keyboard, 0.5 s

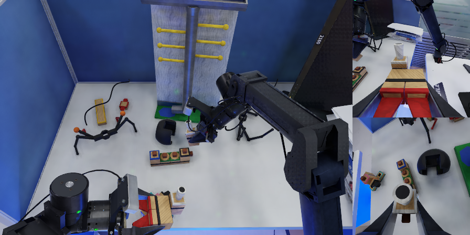R 59 598 431, -66 74 -13, 20 33 92, 31. L -35 533 182, 96 26 14, 18 -12 -98, 63. Camera 703, 1 76 65, 100 -1 0

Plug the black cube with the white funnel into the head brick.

R> d6 r18 s46 k8 e5 l10 x31 L> x41
